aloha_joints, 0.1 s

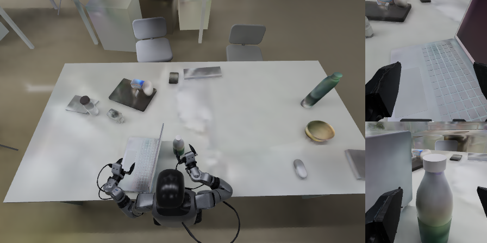R joints -25 -44 29 -55 59 28 -49, 289 -44 223, 92 39 -6, 39 -92 -2, 80. L joints 1 27 62 -35 -10 55 -73, 231 289 161, 90 -34 -27, -33 -94 6, 80. Camera -83 -29 1189, 50 -1 -87, -1 -100 1
[0.022, 0.473, 1.082, -0.606, -0.176, 0.961, -1.271, 1.00, -0.440, -0.777, 0.500, -0.960, 1.038, 0.493, -0.862, 1.00]

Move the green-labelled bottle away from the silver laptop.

[0.022, 0.473, 1.082, -0.606, -0.176, 0.961, -1.271, 1.00, -0.503, -0.770, 0.554, -0.941, 1.043, 0.484, -0.904, 1.00]
